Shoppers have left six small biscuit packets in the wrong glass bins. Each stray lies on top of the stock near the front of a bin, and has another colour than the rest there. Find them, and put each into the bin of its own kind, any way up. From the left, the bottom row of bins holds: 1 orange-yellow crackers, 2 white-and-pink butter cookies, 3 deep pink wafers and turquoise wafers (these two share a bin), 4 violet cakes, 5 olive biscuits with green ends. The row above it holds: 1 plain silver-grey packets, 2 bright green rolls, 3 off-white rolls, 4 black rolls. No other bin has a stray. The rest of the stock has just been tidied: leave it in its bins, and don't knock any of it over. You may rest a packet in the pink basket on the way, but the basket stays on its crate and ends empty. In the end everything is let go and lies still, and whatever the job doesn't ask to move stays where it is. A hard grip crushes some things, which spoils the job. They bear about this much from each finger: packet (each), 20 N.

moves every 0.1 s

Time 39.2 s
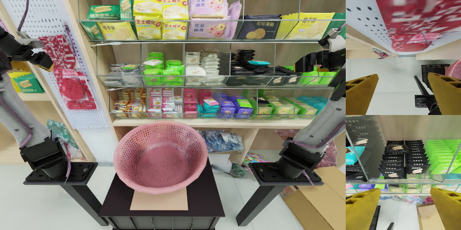C533 R641533384500555583600500500094 L358534385498590544600503498094

R489504499 L511499498502499500500
R478508498500501500500 L522498497505499500500
R465513496 L534495494508498500500
R460512496501503500500 L542489494511498501500
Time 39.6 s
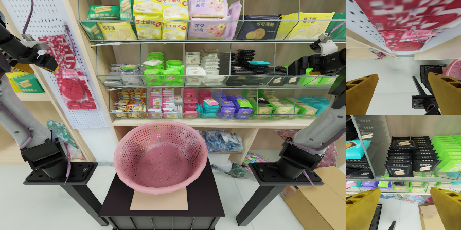C533 R633537383499556583600500502094 L365535384499589546600502498094

R463511496502504499500 L541486496513497502500
R466513498503505500500 L540489498513497501500
R468514499503506500500 L538491500513496500500
R468515499503506500500 L538492501514496500500
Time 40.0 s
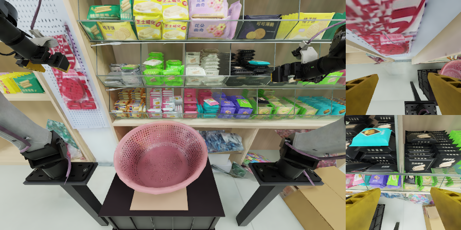C533 R618543381498555583600499503094 L381533382499583556600504496094

R482508500503506500500 L523492502511496500500
R484508502504506500493 L522490502512496500486
R481509504505506500493 L525490504513496500486
R469515504505504500500 L536493503515498500492
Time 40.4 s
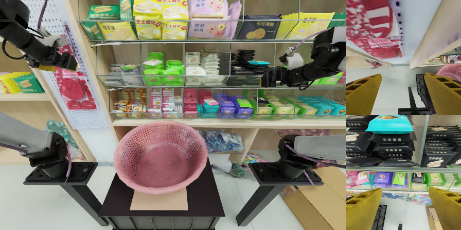C533 R608548381497554584600499505088 L392532381500577564600504495081

R481508503505505500500 L525490503513498500500
R485504505507507500492 L521488504514496500500
R484505508508508500492 L522488508515496500500
R471511508508504500495 L534491507516498499500
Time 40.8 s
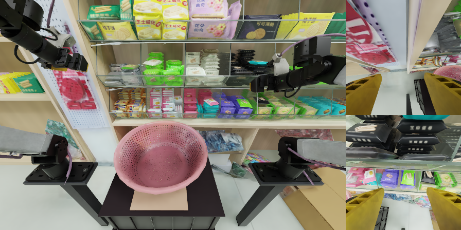C533 R597552381495551586600498507080 L404532381503570572599505491081

R482506506506505501500 L522489506514497499500
R486502508508508501500 L519485508516495498500
R483501510509509502500 L521485510517494498500
R470507510509506502500 L533487508518497498500
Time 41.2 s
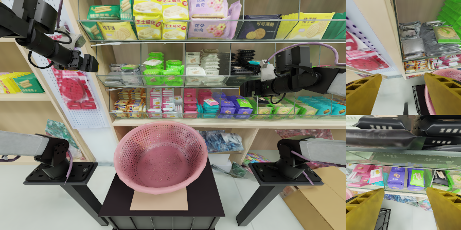C533 R587557382493549587600498509080 L415531381507561579599506487081

R468510510509507502500 L536486509519497497500
R471507511510509502500 L532483511519495496500
R472503511511510503500 L531482512520494495500
R472500512512511504500 L531482514519493495500
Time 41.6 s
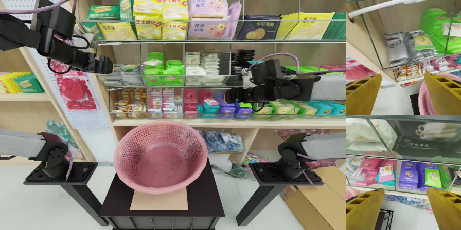C533 R573564384493547588599496510080 L430529381512549586598506482081

R471500512513512505500 L532484516519493494500
R470501511513512505500 L533485517518493494500
R469501510514513506500 L527488520516494494500
R469501510514513506500 L521488521514495493500
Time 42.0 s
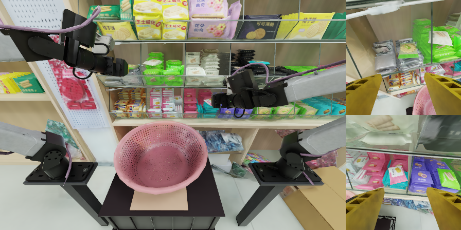C533 R560570386498542591600493506080 L442530386513539591598507483081

R471501510514514507500 L515487521513496493500
R482492509513512507500 L510485515511497494500
R484488510513512508500 L507489513509498496500
R485487510513511508500 L504491512508498497500
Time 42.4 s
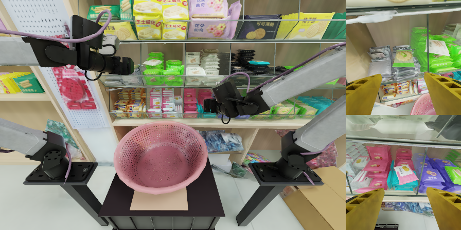C533 R553574388504535593600493498080 L446529390514531594599503485081

R483493509511510507500 L503495511507498498500
R486497506510509505500 L502497510505498499500
R490493505509508505500 L500496509505498499500
R492492505508507505500 L498495506504498499500
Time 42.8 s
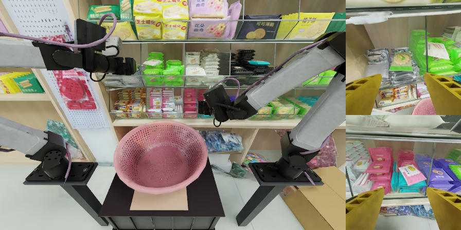C533 R548577389508531595600495493080 L448529392514528595599502485081

R493492504507506505500 L498495504503499499500
R493494504506506504500 L497496503
R493496503506505503500 L497497503
R493497503506505503500 L498497503
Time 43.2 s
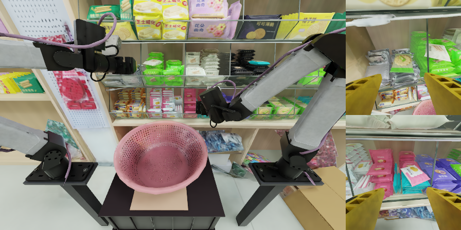C533 R546578390510528596599496490080 L447528393513526596599502486081

R494497503505505503500 L499498502
R496495502505505503500
R497493502504504503500
R499493501504503502500
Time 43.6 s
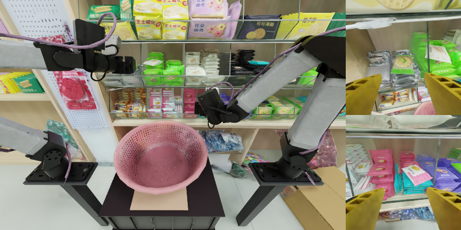C533 R545578390511526596599497489080 L447528393513525596599502486081

R499493501503503502500
R500494501503503501500
R500495501503503501500
R500496500502502501500
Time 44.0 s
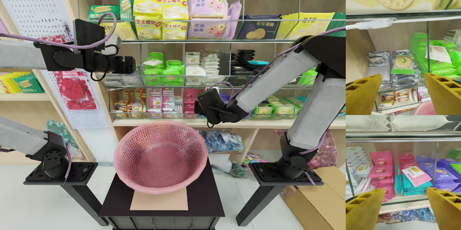C533 R545577390513525596599498487080 L447528393513525596599502486081

R500497500
R500498500
hold
hold
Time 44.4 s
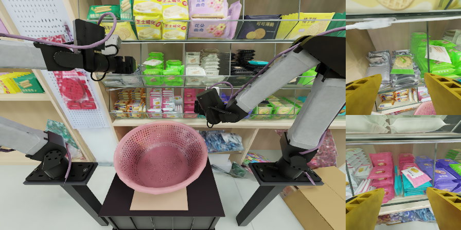C533 R545577390514524596599499486080 L447528393513525596599502486081

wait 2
R504504508497499500500 L501503509498501500500
R508508516495499500500 L501505517496503500500
R506510521494498500500 L503508526495504500495
R502512523493498500500 L507503528496505499495
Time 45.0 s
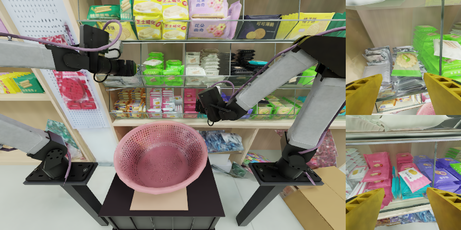C533 R548578394515526595599501484080 L446533399513531594599503486078

R492510517494496499500 L510496524499505498500
R487508511495495499500 L510495520501504498500
R487507507496496498500 L507495511502503499495
R489508506496497497500 L505494506502502500495
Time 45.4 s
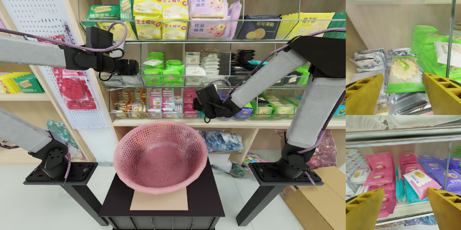C533 R544578398513528595599503486080 L449534404517531593598501482073

R489509506496497496500 L502494503501501501495
R489509506496498496500 L501494503501500500495
R490509504496498496500 L500494503501500500495
R492509502497498496500 L499494503501499500495
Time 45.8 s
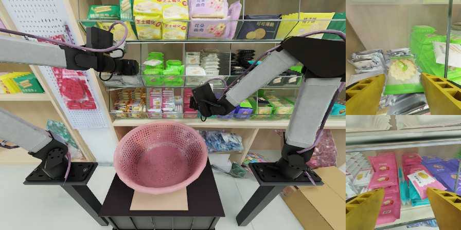C533 R541578401513528595599502486080 L449534405518531593598501481066

R501508494498498496500 L498491499501499501495
R507506487500498496500 L498488495501499500495
R512505487501498496500 L498485492501499500495
R515501489502498497500 L497483489501499500495
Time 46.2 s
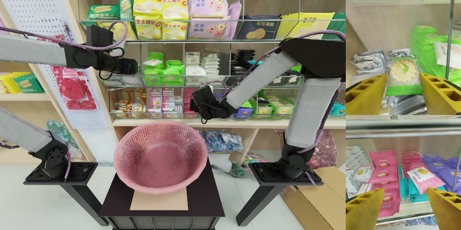C533 R541580398512528595599500487080 L449533405517532593598502481059

R516496493504499497500 L497484490501499499495
R514491496505499499500 L497486491502499499495
R514490497506499499500 L499489493502500498495
R514491497505499499500 L499491494501500498495
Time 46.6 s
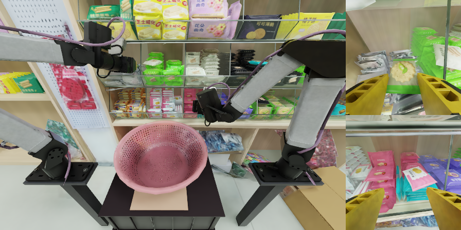C533 R544580396511524596599500489080 L448531404516532593598503482054

R511492498504499499500 L499491494501500498495
R510492498504499499500 L499491494501500498495
R512492499504500499500 L500492495502500498508
R512494498503500498500 L501492498
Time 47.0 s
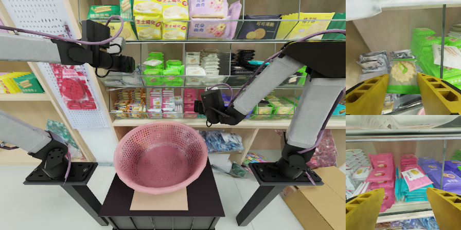C533 R545579395510521597600500490080 L448530402517532593598503481053

R513493499504500498500 L500495500
R514493499504500498500 L500497501
R513494499503500499500 L500497501
R510494499 L501497501
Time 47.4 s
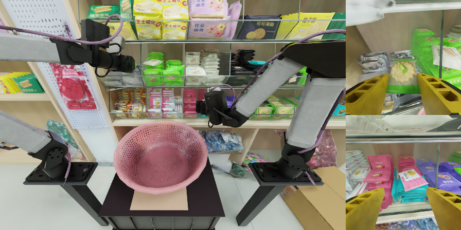C533 R547578395510518598600500490080 L448530402517531593598502482053

R507494500 L501497501
R507496500 L501498501
R507498500
R507499499
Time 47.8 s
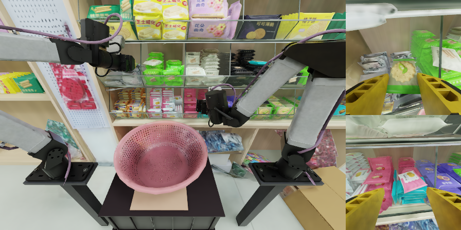C533 R548577395510517598599501490080 L448529403517530594598502482053

R505499500
R502499500
R501500500
hold
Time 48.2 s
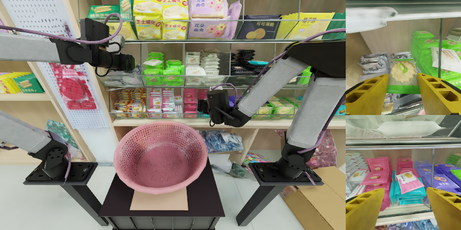C533 R549576395511517598599499489080 L448529403517530594598501482053

hold
hold
hold
hold
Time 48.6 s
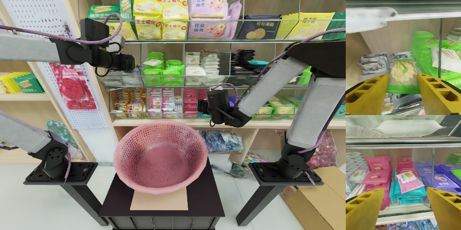C533 R549576395510517598599499490080 L448529403517530594598501482053

hold
hold
R504502506498498497495
R508504511497496495495
R509506516496496494495
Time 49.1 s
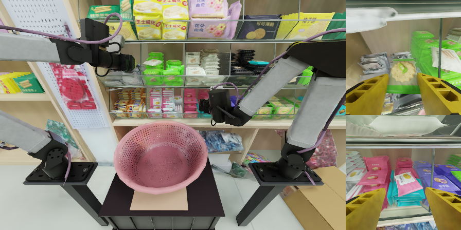C533 R552577397510518598600497491075 L448529403517530594598501482053

R506508518496495494495
R500508517497495496500
R497508517498495497500
R493507513499496498495
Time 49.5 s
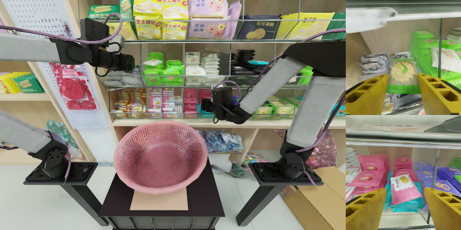C533 R553578402506520598600494495069 L448529403517530594598501482053

R495507512500499498495
R498506511501500498495
R499506510501501498495
R501505508500501498495
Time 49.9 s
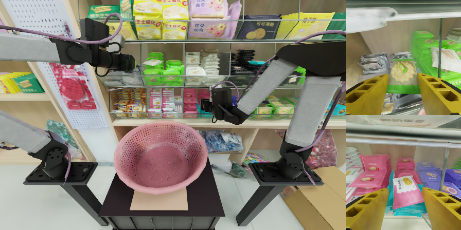C533 R552578403504519598600494497061 L448529403517530594598501482053

R501505507500502499495
R501505506499502499495
R501505506499502499495
R501505505499502499495
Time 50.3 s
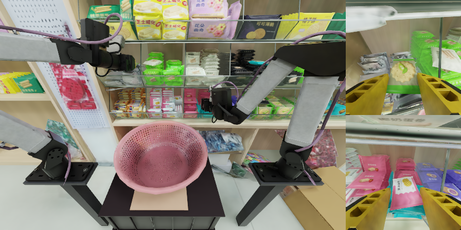C533 R552578404505518598600494496054 L448529403517530594598501482053

R501505504499501499495
R502505502499501499495
R502503500
R501502499
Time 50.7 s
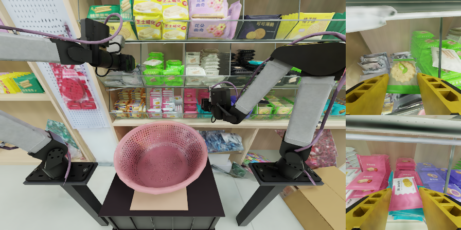C533 R552579405505519598600494496051 L448529403517530594598501482053

R501502499
R501499496499501499495
R500495492499501499508
R500492489
R500489487
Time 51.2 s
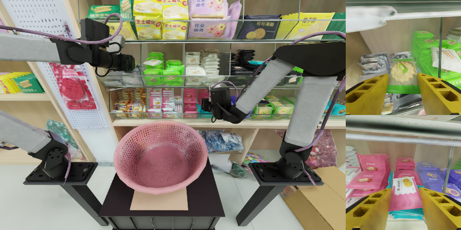C533 R552579404506520598600492496051 L448529403517530594598501482053

R502489489
R500491491
R498493493
R497493494502498502500
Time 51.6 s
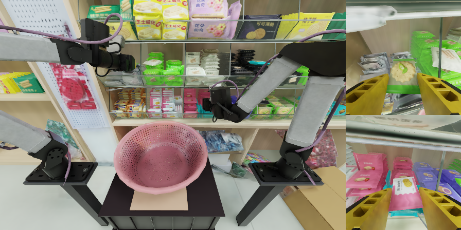C533 R553578404509521597599489493051 L448529403517530594598501482053

R496492494502498503500
R496492494502498503500
R496491495502498503500
R497493497502499503500
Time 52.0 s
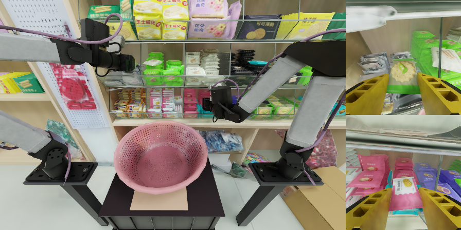C533 R553577402507520598599491495051 L448529403517530594598501482053

R499497499
hold
hold
hold
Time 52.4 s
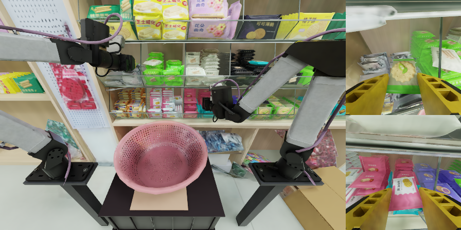C533 R553576402507519598600492495051 L448529403517530594598501482053

hold
hold
hold
hold
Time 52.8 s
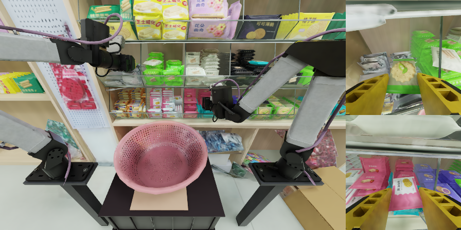C533 R552576402506519598600493495051 L448529403517530594598501482053

hold
R493495494500499500500
R485488487501499501500
R475482480502498502500
R470478478502498503500
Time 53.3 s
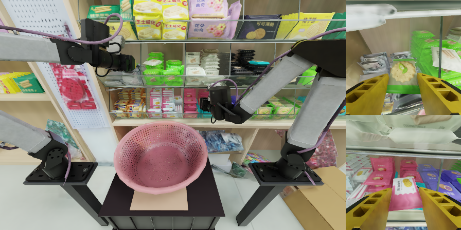C533 R546573397502518598600494499051 L448529403517530594598501482053

R470477480502499503500
R469482482500499502500
R468487483499499501500
R465490483499499501500
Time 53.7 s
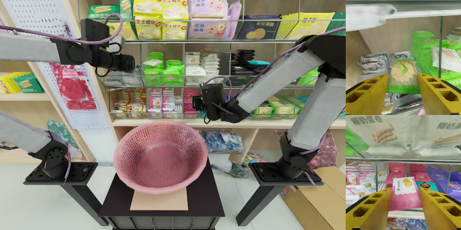C533 R534568390497516599600499504051 L448529403517530594598501482053

R476494489
R474499492498501499500
R471503495497501497500
R461502494497500497500
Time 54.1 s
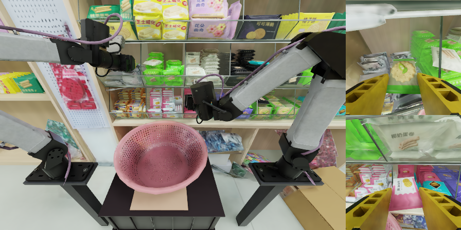C533 R524565387494516599600502505051 L448529403517530594598501482053

R470502495498499497500
R472504498498500497500
R470505501497501497500
R459503501497500497500
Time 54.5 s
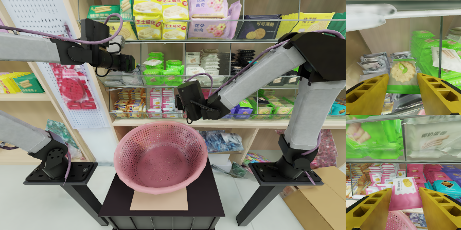C533 R513565386492517598600503507051 L448529403517530594598501482053

R469503500497499497500
R471506502497500497500
R469509506497500496500
R458510509496499496500
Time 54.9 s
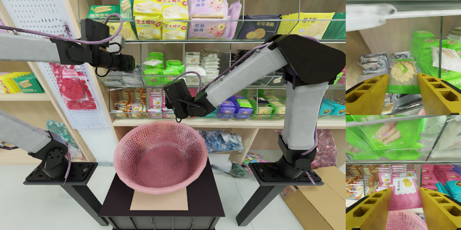C533 R502565387491519598600504508051 L448529403517530594598501482053

R469509505497499496500
R470512506496498496500
R468515509495498496500
R458517513494497496500
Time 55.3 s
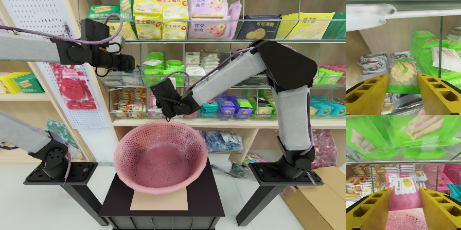C533 R491566389490520597599505509051 L448529403517530594598501482053

R469517509494497496500
R474521511493497495500
R478524512493497495500
R476524514493497496500
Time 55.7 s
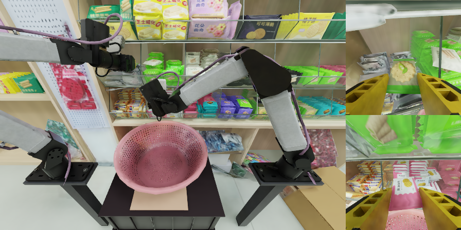C533 R481569392487524596599506512051 L448529403517530594598501482053

R481527513492497495500
R487525513491498495500
R491523513492499495500
R494519510493499495500
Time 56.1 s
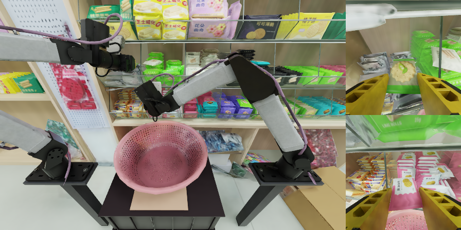C533 R476574394486530594599506513051 L448529403517530594598501482053

R497520508492499495500
R499520508491499495500
R500520508491500495500
R501518508492500495500
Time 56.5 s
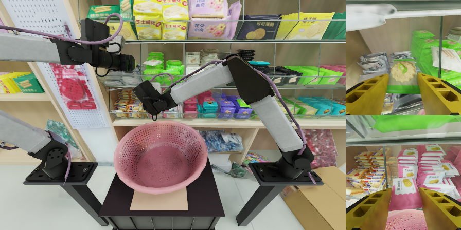C533 R475576395486535592599505513051 L448529403517530594598501482053

R502519507492500495500
R502520507491500495500
R501520507491500495500
R502517507493500496500
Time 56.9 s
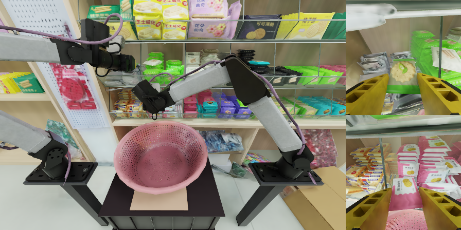C533 R475578396486541590599505513051 L448529403517530594598501482053

R503515505495500495500
R503513504496500496514
R503512504497500496510
R502511504498500496500
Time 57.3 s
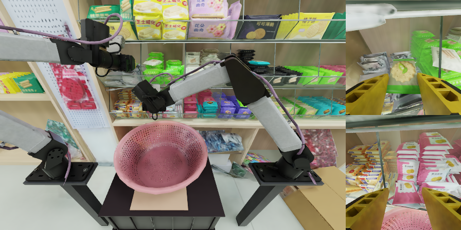C533 R475579396486543589599505513062 L448529403517530594598501482053

R502510504498500496500
R502509504498500497500
R502507503498500497500
R501503502
